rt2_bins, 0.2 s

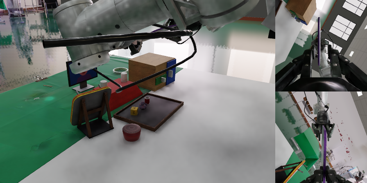R 373 -47 314, 24 97 -9, 47 -3 88, 5. L 351 138 341, 27 -94 -19, 48 -4 88, 30. Camera -96 820 501, 50 -76 -40, -84 -55 0

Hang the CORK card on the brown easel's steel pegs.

0 128 129 128 129 127 130 255 128 128 128 128 128 128 191
